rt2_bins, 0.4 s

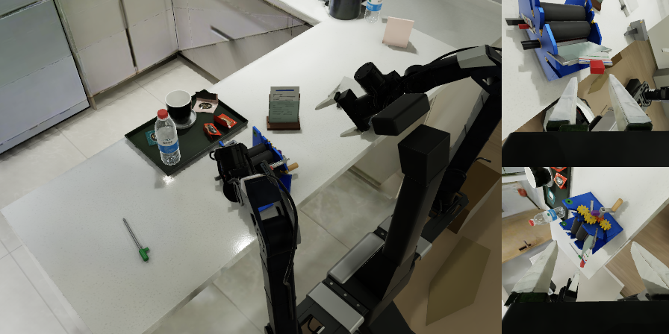R 306 -165 251, 63 28 -72, -68 -25 -69, 97. L 327 91 214, 34 -73 -59, -43 -68 59, 40. Camera -235 649 1148, 48 -45 -75, -69 -73 0

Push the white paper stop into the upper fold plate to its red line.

0 128 128 128 128 128 128 1 126 121 129 140 115 116 153
